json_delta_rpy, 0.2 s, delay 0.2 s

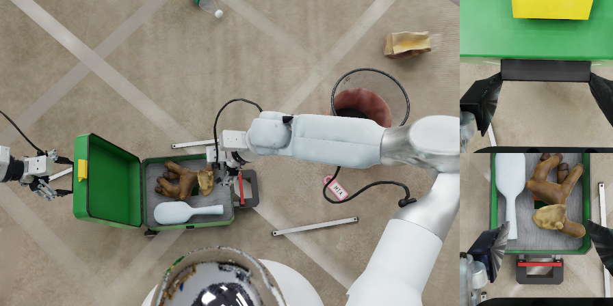R 416 3 286, 0 47 -88, 100 -1 0, 70. L 418 374 333, 0 -63 -78, -100 1 0, 76. Camera 99 -10 1425, 30 -3 -95, -10 -99 0

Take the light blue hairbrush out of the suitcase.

{"right": {"position": {"x": 0.3, "y": 0.3, "z": 0.3}, "rotation": {"roll": -0.1, "pitch": -0.2, "yaw": 0.2}, "grip": 0.76}, "left": {"position": {"x": 0.1, "y": -0.1, "z": -0.2}, "rotation": {"roll": -0.1, "pitch": -0.2, "yaw": 0.2}, "grip": 1.00}}
